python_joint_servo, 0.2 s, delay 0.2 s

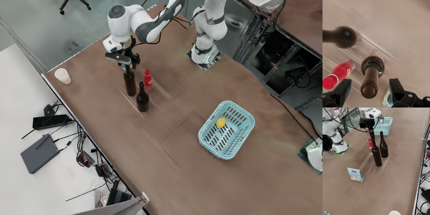R joints -7 1 -3 -107 -1 112 -44, 573 -101 330, 4 0 -100, 57 -82 3, 65. Camera 867 509 1268, -26 -29 -92, -74 67 0
arm.servo_j([-0.126, 0.023, -0.047, -1.874, -0.009, 1.948, -0.763])
arm.gripper.move(0.065)

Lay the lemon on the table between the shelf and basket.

arm.servo_j([-0.093, -0.039, -0.027, -1.816, -0.036, 1.838, -0.673])
